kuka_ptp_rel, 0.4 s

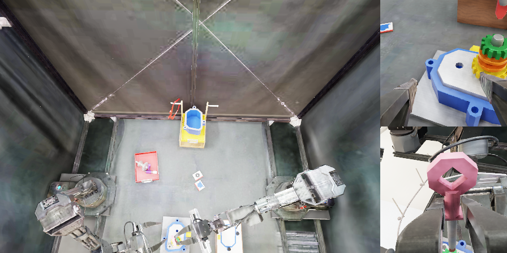R joints 19 5 26 -6 -17 4, -188 53 237, -35 91 -23, 93 36 -1, 14. L joints -58 20 45 91 71 -153, -161 125 87, 36 -89 -29, -93 -38 0, 60. Camera -167 16 1135, 44 0 -90, 2 -100 1

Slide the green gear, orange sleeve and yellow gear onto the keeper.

R: PTP_REL {A1 0.09, A2 0.08, A3 0.05, A4 0.24, A5 -0.16, A6 -0.27}
R: GRIP(0.0)
L: GRIP(60.1)
